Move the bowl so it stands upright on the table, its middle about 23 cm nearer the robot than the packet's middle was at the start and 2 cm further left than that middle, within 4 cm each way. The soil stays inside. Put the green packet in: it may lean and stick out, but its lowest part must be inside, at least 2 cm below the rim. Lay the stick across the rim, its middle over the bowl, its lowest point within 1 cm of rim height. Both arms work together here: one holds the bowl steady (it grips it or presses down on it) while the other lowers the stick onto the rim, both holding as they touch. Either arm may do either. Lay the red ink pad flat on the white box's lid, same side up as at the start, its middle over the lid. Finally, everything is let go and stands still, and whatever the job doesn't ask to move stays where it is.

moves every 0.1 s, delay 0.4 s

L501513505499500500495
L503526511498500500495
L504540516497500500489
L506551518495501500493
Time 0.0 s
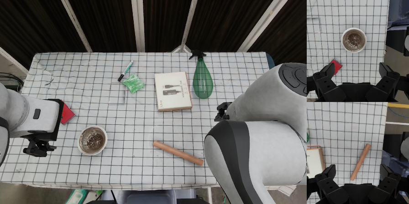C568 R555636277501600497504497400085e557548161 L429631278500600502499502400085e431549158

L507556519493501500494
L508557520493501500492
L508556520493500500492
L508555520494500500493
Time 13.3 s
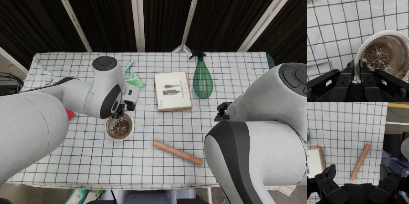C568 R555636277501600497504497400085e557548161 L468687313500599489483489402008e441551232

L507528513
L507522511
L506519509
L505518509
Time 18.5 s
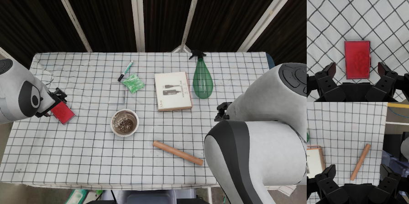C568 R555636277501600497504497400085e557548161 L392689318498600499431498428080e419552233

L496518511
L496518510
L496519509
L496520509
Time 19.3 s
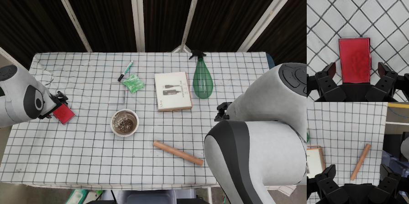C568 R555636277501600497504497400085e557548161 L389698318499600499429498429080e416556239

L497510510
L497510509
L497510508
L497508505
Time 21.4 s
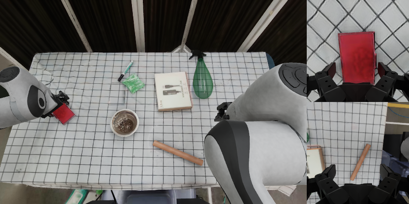C568 R555636277501600497504497400085e557548161 L388703322500600500428500430080e415559243

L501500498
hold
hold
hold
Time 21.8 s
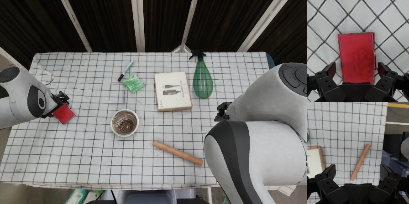C568 R555636277501600497504497400085e557548161 L388703321500600500428500430080e415559243

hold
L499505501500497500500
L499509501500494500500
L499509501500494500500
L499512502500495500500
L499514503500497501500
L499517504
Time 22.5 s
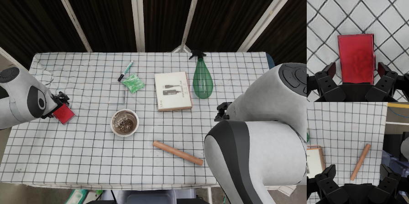C568 R555636277501600497504497400085e557548161 L389703320500600500429500429080e415559242

L499517505
L499518505
L499519504
L498517505
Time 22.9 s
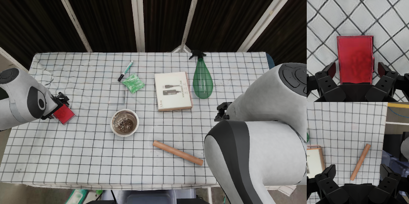C568 R555636277501600497504497400085e557548161 L389703319501600499431500428080e415559243

L498514505
L498512506
L498510506
L498510506
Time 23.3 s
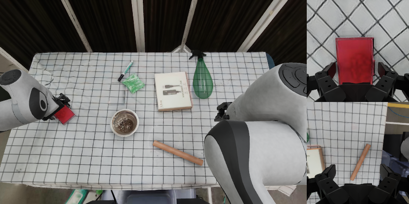C568 R555636277501600497504497400085e557548161 L389706319501600498431499428080e415560244

L498510506
L498509505
L498508504
L498504504
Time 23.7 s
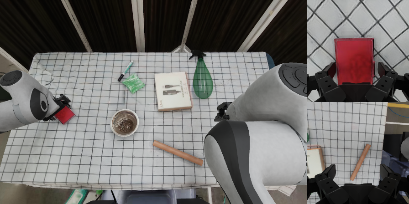C568 R555636277501600497504497400085e557548161 L389707319501600499431500427080e415561244

L498501504
L497498505
L498498504
L498498502
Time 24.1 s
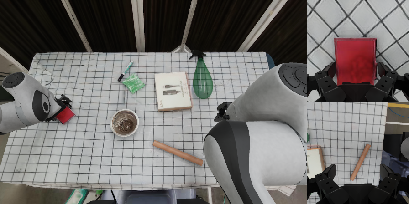C568 R555636277501600497504497400085e557548161 L389709319500600499432500426080e414562246

hold
L500501498
L501501497
L501501498
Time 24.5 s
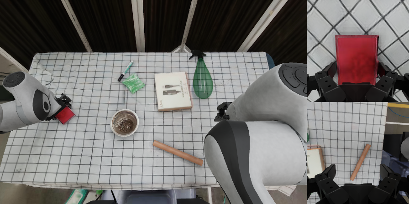C568 R555636277501600497504497400085e557548161 L389709321500600500432500426080e414562246

hold
hold
hold
hold
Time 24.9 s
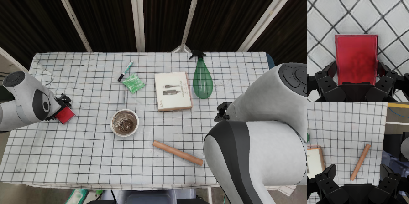C568 R555636277501600497504497400085e557548161 L388709320500600500432499427080e414562246

L500499500501500500460
L500499500501500500460
L500499500501500500460
L500500500500500499460
L500500500500500499460
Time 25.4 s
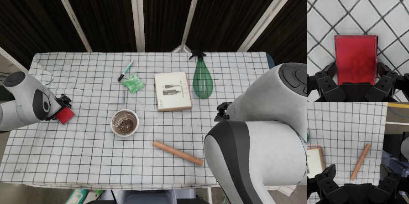C568 R555636277501600497504497400085e557548161 L389709320500600499432499427079e414562246

L500500500500500499460
hold
hold
hold
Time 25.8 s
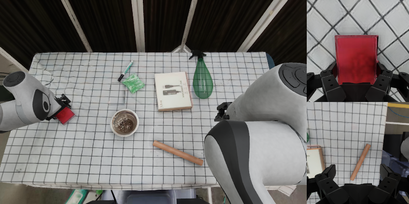C568 R555636277501600497504497400085e557548161 L389709320500600499432499427069e414562246

hold
L501489500
L501479500
L503461501500499500490
L506444500
L523435502501494500490
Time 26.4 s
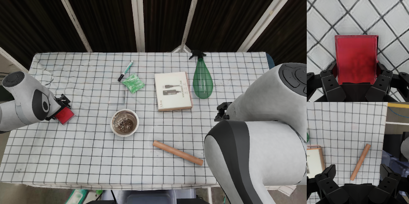C568 R555636277501600497504497400085e557548161 L388709320500600499432500426069e414562245

L539434503501490500490
L551451503501489501490
L557471501501490501490
L557487498500491501490
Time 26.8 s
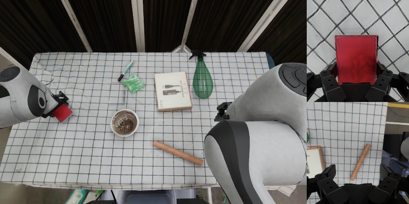C568 R555636277501600497504497400085e557548161 L389699322501600499433500426069e416558242

L538497493499493500490
L534500494499493501490
L534499496500492501490
L540498499500491501490
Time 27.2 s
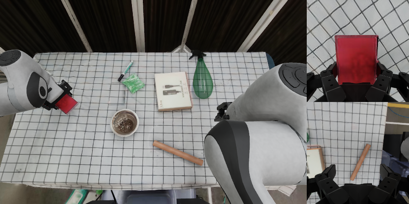C568 R555636277501600497504497400085e557548161 L402687326501600500440501420069e421553236

L533498498500494501490
L536498499500494501490
L537498500500493501490
L541498503500492501490
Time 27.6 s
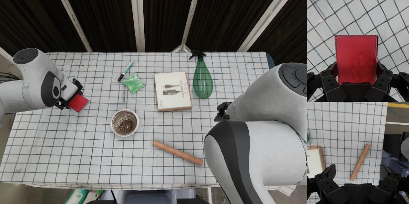C568 R555636277501600497504497400085e557548161 L413687328501600500446500416069e425553236

L531498502500494502490
L534498504500494502490
L535499506500493502490
L541500509500492502490
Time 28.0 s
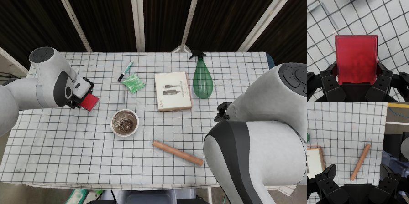C568 R555636277501600497504497400085e557548161 L425687329501600500452500412069e428553236

L531501507500494502490
L533502508500494501490
L535502509499493501490
L540502510499492502490
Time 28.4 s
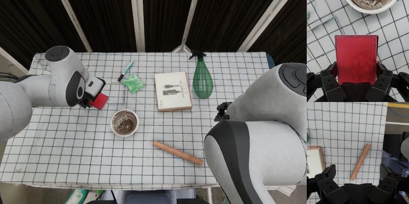C568 R555636277501600497504497400085e557548161 L437687330501600500459501409069e432553237

L531502509499494502490
L534502510500494502490
L536502510500493502490
L541502511500492502490
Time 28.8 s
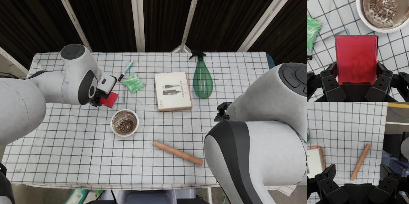C568 R555636277501600497504497400085e557548161 L448687332502600500465500406069e435554238

L532502509500494502490
L534502509500494502490
L536502510500493502490
L541502511500492502490
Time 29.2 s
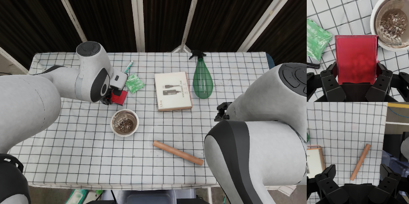C568 R555636277501600497504497400085e557548161 L459687334501600500472500404069e438556240

L532502510500494502490
L534502510500494502490
L536502511500493502490
L541502512500492502490
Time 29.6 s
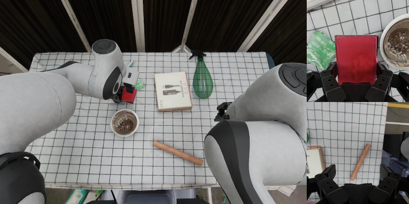C568 R555636277501600497504497400085e557548161 L469687336502600500477500403069e442558242

L532502510500494502490
L535502510501494502490
L537502511501493502490
L542501512501492502490
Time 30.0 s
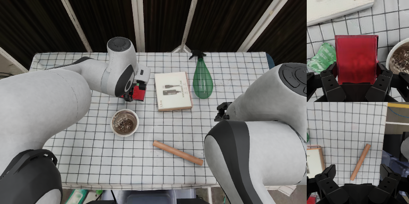C568 R555636277501600497504497400085e557548161 L480687338502600499484500401069e446560245

L533501510500494502490
L535501511500494502490
L537502512500493502490
L542502514501492502490
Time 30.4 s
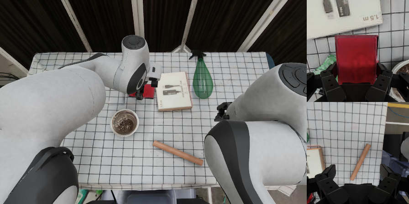C568 R555636277501600497504497400085e557548161 L491687340502600499491500400069e450563247

L533502512501494502490
L536502512501494503490
L537503512501493503490
L538502513501493503490
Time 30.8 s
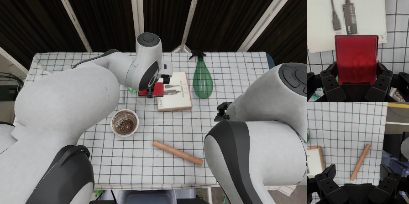C568 R555636277501600497504497400085e557548161 L502687343502600499497499400069e454567249

L537504513502494503490
L532506512502495503490
L526507512502496503490
L520506511502497503490
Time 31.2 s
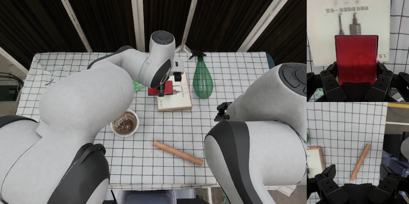C568 R555636277501600497504497400085e557548161 L514688345502600498505498400069e460573252

L514504510502498503490
L509505508502499503490
L506506506502499503490
L505507505502499503490
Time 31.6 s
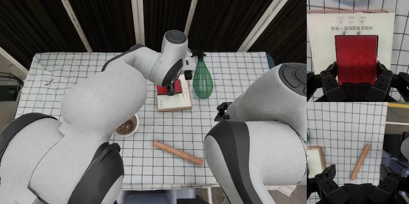C568 R555636277501600497504497400085e557548161 L522689346502600498509498400069e464578254

L505507504502499503490
L505507504502500503490
L505506505502500503490
L505504505502500503490
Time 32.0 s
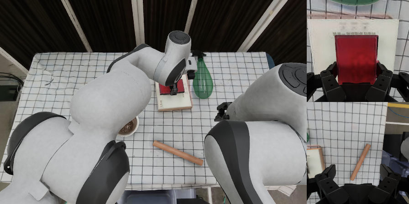C568 R555636277501600497504497400085e557548161 L525692348502600498510498401069e465581256

L504502505503500503490
L503500504503500503490
L502498503503500503490
L502497503503500502490
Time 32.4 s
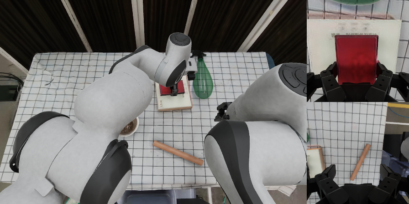C568 R555636277501600497504497400085e557548161 L526694348502600498510497401069e466583256

L502497503502500502490
L502498503
L502499502
hold
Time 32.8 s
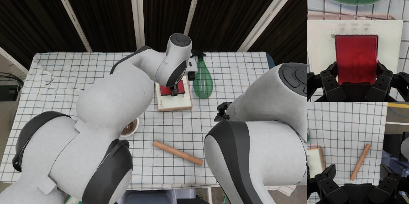C568 R555636277501600497504497400085e557548161 L526695348502600498510498401069e467584256

hold
hold
hold
hold
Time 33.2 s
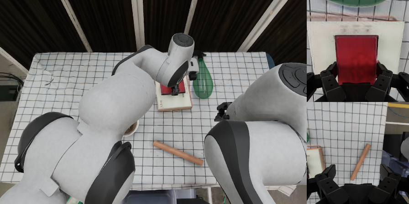C568 R555636277501600497504497400085e557548161 L527694349500600500510500400069e467584256

hold
hold
hold
hold
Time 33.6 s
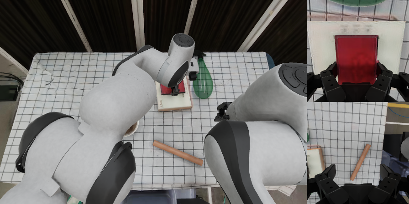C568 R555636277501600497504497400085e557548161 L527694349500600500510500401069e468584256

L501504501
L501509502
L501512502
L501515502
L502514502
L502512502
L502509503
L502507503
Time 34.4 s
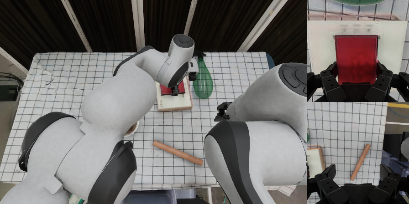C568 R555636277501600497504497400085e557548161 L526696349500600499510499401069e468585257

L502504503
L502504503
L502504502502500499516
L502504502502500499516
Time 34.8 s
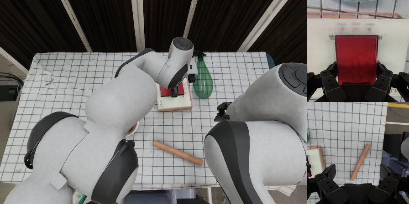C568 R555636277501600497504497400085e557548161 L526700349499600498510498401069e469588258

L502504502502500499516
L502504502502500499510
L501503501
hold
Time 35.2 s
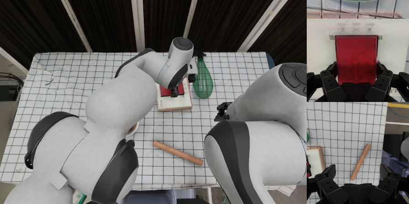C568 R555636277501600497504497400085e557548161 L526700349499600498510498401071e469588258

hold
L499499498
L499498498
L499498498
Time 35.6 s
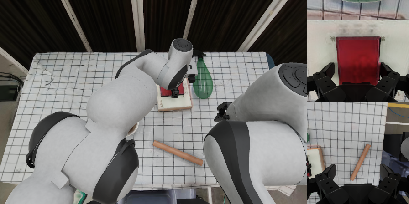C568 R555636277501600497504497400085e557548161 L527701350500600500510500401085e469588258

L499498497
R494500509501499500500 L499487497
R488500518502498500500 L499475497
R480506530504495500500 L494465497497497500500
R473512539505493501500 L488459494493494500500
R470517543504492501500 L484457493491493500500
R469521545504491502494 L478465493489491498493
R469522546504491502494 L475474493487489496493
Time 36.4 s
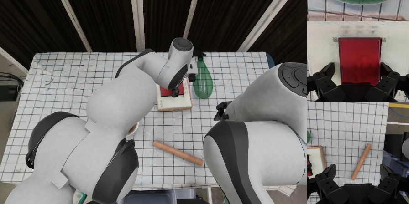C568 R554636279501600499506499400085e557548162 L527699351501600501511501401085e468587258

R469522547504491502494 L472482493486488495494
R476517537503492502500 L480489494488491495500
R476517537503492502500 L481493493489491494494
R474517538504492503500 L482494492488490493494
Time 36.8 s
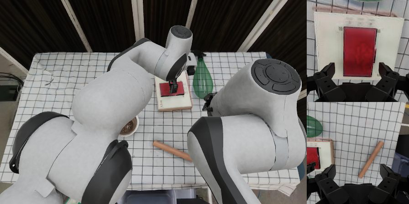C568 R545641290501600507514507401079e557545172 L520687350499600494519494402078e465582256

R471518542505491503500 L479494491487489493494
R475515535503492503500 L483493492489491494500
R475517536503492503495 L481493492489491493493
R474518539504491503495 L481492491489490492493
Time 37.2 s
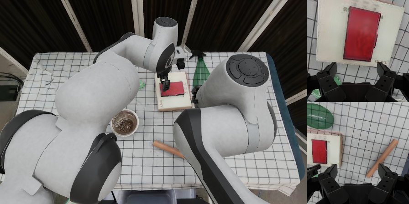C568 R539646300500599512521511403079e557542183 L511686349502599484529484405071e460581258

R471520543505491503495 L478492490488489492494
R475517535504492503500 L483492491490492493500
R474519537504492503500 L482492490490491492494
R473519539504492503500 L481492489489490491494
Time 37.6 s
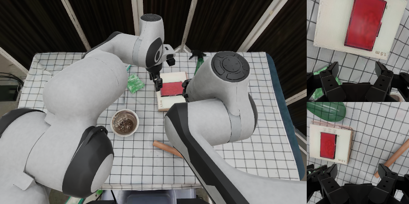C568 R533649308498599516527516405076e556541192 L504687348506597477536476410067e456581259

R470520543505491504500 L478492488488489490494
R475517536504492503500 L483492490490492492500
R474519538504492503495 L482492491490491491493
R473519540504492504495 L482492490490491490493
